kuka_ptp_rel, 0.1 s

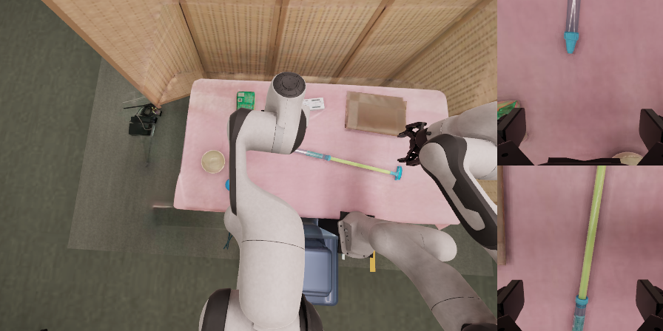R joints 1 -40 1 -154 1 113 45, 331 -237 296, 0 0 -100, -100 -3 0, 85. L joints -1 -41 1 -154 0 113 46, 328 246 304, 0 -2 -100, -100 2 0, 85. Camera 89 305 1023, 14 2 -99, 13 -99 0

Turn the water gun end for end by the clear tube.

L: PTP_REL {A1 -1.78, A2 3.88, A3 -1.74, A4 -0.05, A5 -1.12, A6 3.83, A7 -2.12}
